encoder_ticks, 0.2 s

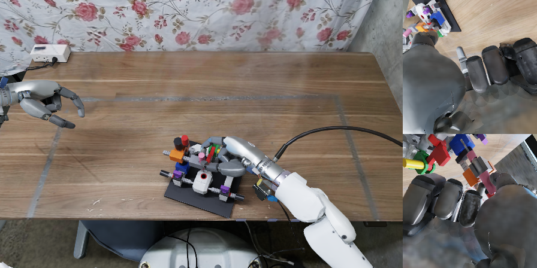R joints -81 -35 -8 -133 -14 -4 20, 400 -7 186, 3 83 -56, -100 5 3, 13, tips -47 -143 236, -47 -164 236, -18 -133 140, 0 -134 138, 15 -145 126. L joints -69 78 156 -77 -43 -43 -31, 478 322 254, -37 -58 -73, 92 -14 -35, 39, tips -64 140 220, -65 188 221, -27 150 121, -12 153 121, 8 162 108. Camera 32 1 866, 55 -1 -84, -1 -100 0
1126,1653,1959,535,1886,2006,2273,13,-47,-143,236,-47,-164,236,-18,-133,140,0,-134,138,15,-145,126,1263,2938,3826,1168,1560,1564,1699,39,-64,140,220,-65,188,221,-27,150,121,-12,153,121,8,162,108

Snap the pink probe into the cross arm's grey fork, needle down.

1135,1658,1944,534,1878,1998,2271,0,-47,-143,236,-47,-164,236,-18,-133,139,0,-134,138,15,-145,126,1263,2938,3826,1168,1560,1564,1699,41,-65,140,220,-65,188,221,-27,150,121,-12,153,121,8,162,108
